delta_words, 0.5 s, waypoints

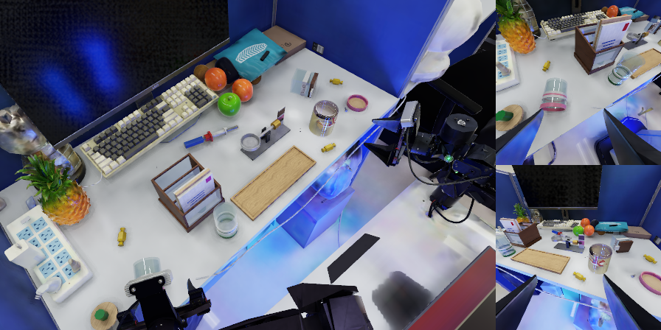R 329 621 529, -88 15 45, 46 3 89, 88. L -166 657 141, -21 55 81, 96 -5 28, 88. Camera 766, 0 83 56, 100 0 0

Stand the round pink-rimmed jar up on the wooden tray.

L left 30 down 32 near 26 tipaway 8 cw 1 tipleft 4
